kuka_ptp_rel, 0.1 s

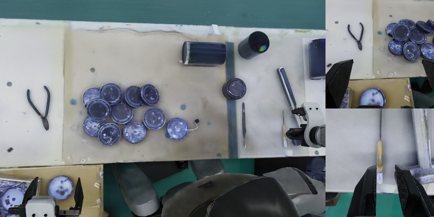R joints 42 -54 -46 -16 66 86 8, 31 -355 34, 5 1 -100, -33 -94 -3, 20. L joints 22 40 72 -46 -21 72 -81, 161 276 181, 73 -34 -59, -38 -92 7, 82. Camera 212 137 863, 3 -18 -98, -35 -92 16

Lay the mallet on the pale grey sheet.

R: PTP_REL {A1 1.50, A2 -7.22, A3 1.45, A4 3.20, A5 -1.13, A6 -2.80, A7 5.32}
R: GRIP(21.5)
